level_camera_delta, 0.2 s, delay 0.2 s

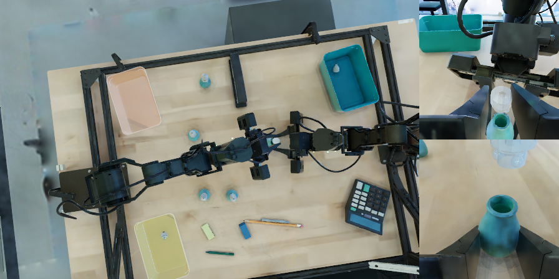R 200 986 51, -88 48 1, 0 0 100, 28. L 186 902 51, 90 37 24, 25 2 -97, 19. Camera 1009, 0 100 6, 100 0 0

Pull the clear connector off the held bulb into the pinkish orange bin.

R499498500500500501487 L498504499500500501487
